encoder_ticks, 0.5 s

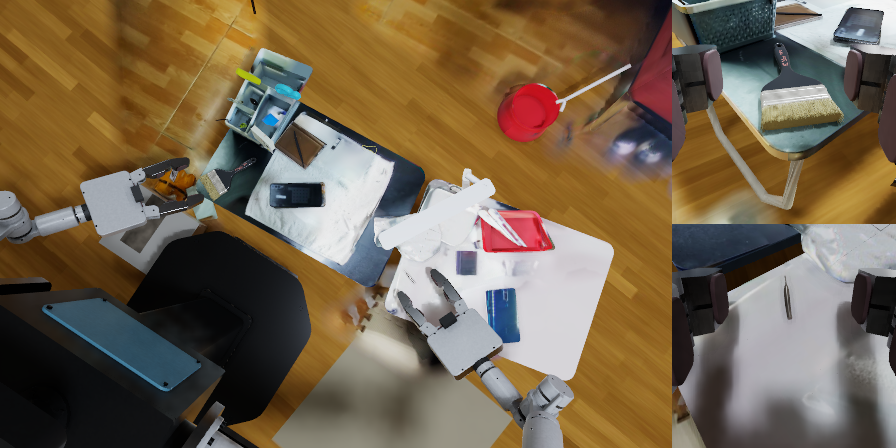R joints 162 -29 -53 60 -157 -56 36, 433 -440 47, 32 71 -62, 90 -43 -2, 101. L joints -39 -86 83 -106 -110 39 121, 338 275 80, 78 -53 -35, -57 -82 -4, 102. Camera 346 -206 1420, 8 5 -100, 54 -84 0
3890,1715,1446,2728,263,1408,2456,101,1602,1071,2992,845,794,2495,3421,102

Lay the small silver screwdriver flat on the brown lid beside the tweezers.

3880,1664,1449,2713,289,1426,2464,14,1600,1069,2996,845,796,2493,3421,101
